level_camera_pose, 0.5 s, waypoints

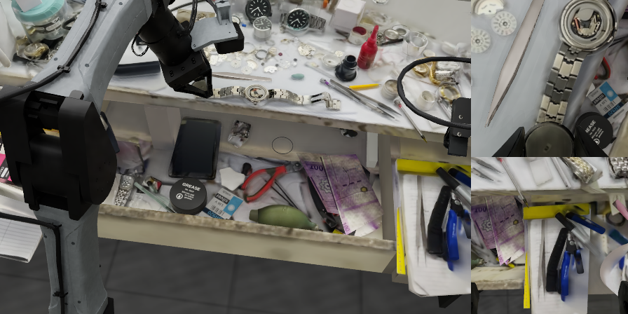R 330 480 355, 5 89 45, 99 2 -15, 98. L -49 569 543, 41 91 11, 29 -2 -96, 35. Camera 779, 1 82 57, 100 -1 0
R582620339505589545599502485098 L488642386541591511529498404035

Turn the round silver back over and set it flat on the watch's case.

R565617342489582556599514500090 L488632378572568513541473413030
